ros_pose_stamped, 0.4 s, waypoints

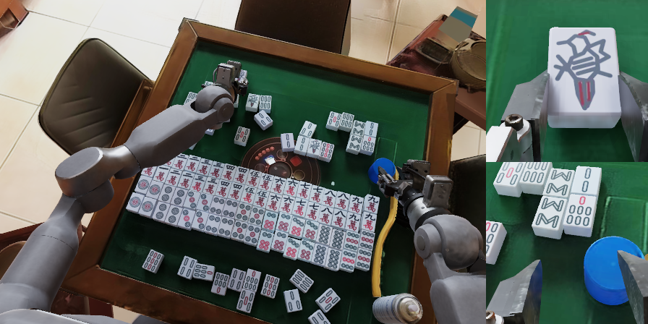R 578 -394 141, 72 19 -67, 26 -97 1, 45. L 842 69 -1, 78 0 -63, 0 -100 0, 35. Camera 148 -132 992, 38 10 -92, 26 -96 0
right_pose: {position: {x: 0.5775, y: -0.3936, z: 0.1409}, orientation: {x: -0.907, y: -0.119, z: -0.401, w: 0.050}}
right_gripper: {position: 0.0445}
left_pose: {position: {x: 0.8416, y: 0.0686, z: -0.0012}, orientation: {x: 0.903, y: 0.001, z: 0.429, w: 0.001}}
left_gripper: {position: 0.0345}

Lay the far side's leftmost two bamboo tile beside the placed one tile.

right_pose: {position: {x: 0.5772, y: -0.3942, z: 0.1418}, orientation: {x: -0.907, y: -0.119, z: -0.400, w: 0.050}}
right_gripper: {position: 0.0451}
left_pose: {position: {x: 0.8421, y: 0.0666, z: -0.0032}, orientation: {x: 0.903, y: 0.002, z: 0.430, w: -0.001}}
left_gripper: {position: 0.0446}
